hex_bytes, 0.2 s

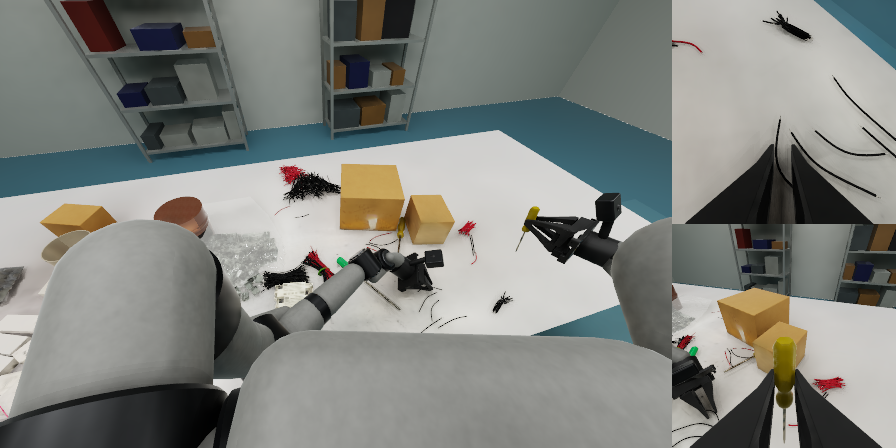R 456 390 378, -56 18 81, 82 1 57, 17. L 271 614 340, 79 59 -17, -20 -2 -98, 15. Base. Camera 631, 1 73 69, 100 -1 0

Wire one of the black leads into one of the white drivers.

800800800800800800FFF80B7FC8327FC80880AD4D800800800
